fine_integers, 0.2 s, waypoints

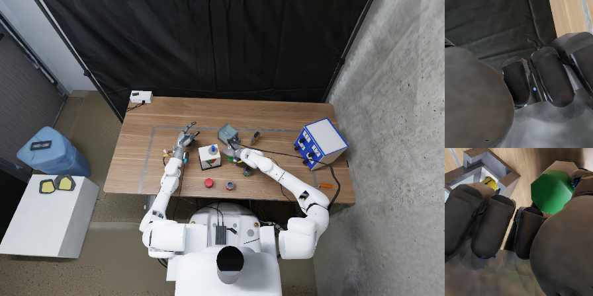R 528 -16 54, 18 -26 -95, -82 -57 1, 45, tips -61 -138 229, -59 -196 229, -27 -140 130, -8 -146 122, 9 -152 116. L 645 193 164, 37 -91 20, 85 25 -46, 96, tips -74 119 217, -79 234 214, -28 152 127, -8 157 118, 9 162 111. Camera -86 39 1314, 47 1 -88, 3 -100 1
52764,-1609,5387,26263,-13678,4178,4548,-6108,-13816,22905,-5882,-19610,22854,-2733,-13985,13035,-780,-14633,12165,886,-15150,11588,64475,19278,16375,5153,14301,-13800,9593,-7389,11891,21662,-7865,23389,21410,-2784,15173,12668,-837,15742,11772,921,16213,11133

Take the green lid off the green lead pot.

52800,-1394,4710,26283,-13640,4163,0,-6109,-13810,22907,-5881,-19610,22854,-2733,-13985,13034,-780,-14633,12165,886,-15150,11588,64475,19278,16375,5153,14301,-13800,9600,-7391,11887,21660,-7865,23389,21410,-2784,15173,12668,-837,15742,11772,921,16213,11133
